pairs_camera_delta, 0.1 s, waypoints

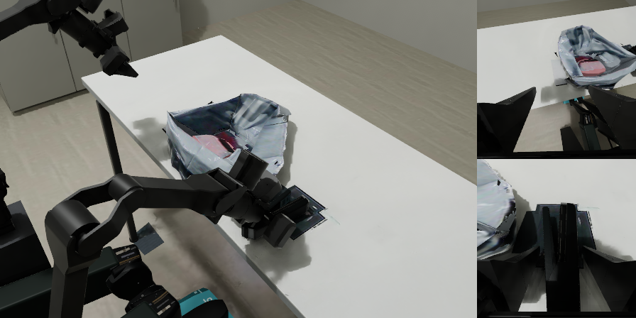R 75 129 972, 54 27 79, 63 49 -60, 68. L -277 -235 1101, 59 43 69, 41 57 -71, 86. Camera 742, 0 -77 -64

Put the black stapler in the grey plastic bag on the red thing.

R: rotation rx=+0.1 ry=-0.3 rz=-0.1 grip=-40 | L: position x=+0 y=-1 z=+0 rotation rx=+0.1 ry=-0.2 rz=-0.1
